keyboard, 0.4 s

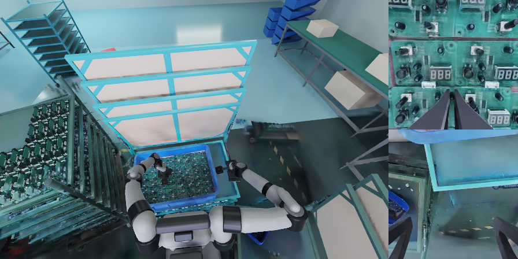R 227 1006 408, 2 100 3, -7 -3 100, 89. L -232 1197 442, 5 96 -28, -99 1 -16, 5. Camera 1218, -1 79 62, 100 2 0

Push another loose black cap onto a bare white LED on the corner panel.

L> a4 r17 s1 e1 x5
